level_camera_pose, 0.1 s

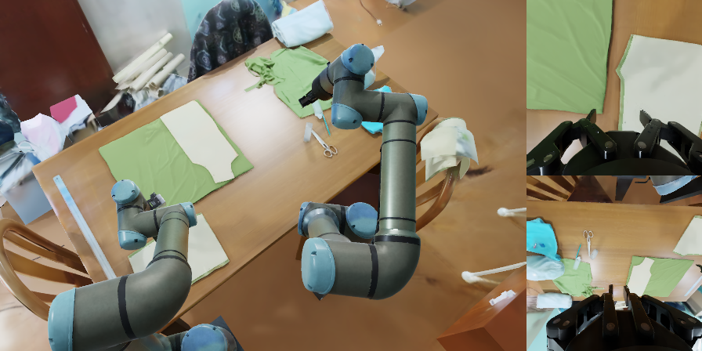R 139 867 784, -30 88 36, -77 -1 -63, 24. L -406 1222 481, 0 100 1, 65 1 -76, 88. Camera 1276, 0 86 50, 100 0 0
R535717446470588536423499437024 L398806370500600501565501424088

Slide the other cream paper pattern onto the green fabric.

L399807370500600500567500426088
